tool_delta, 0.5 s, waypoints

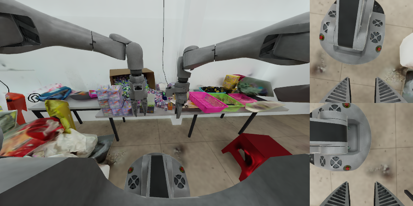R 161 383 497, 0 100 0, -1 0 100, 45. L -89 333 436, 0 100 0, -98 0 -22, 45. Base. Camera 603, 0 50 86, 100 0 0

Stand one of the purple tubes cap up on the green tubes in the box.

R500500500500500500499 L499500500500500500499 B525502496
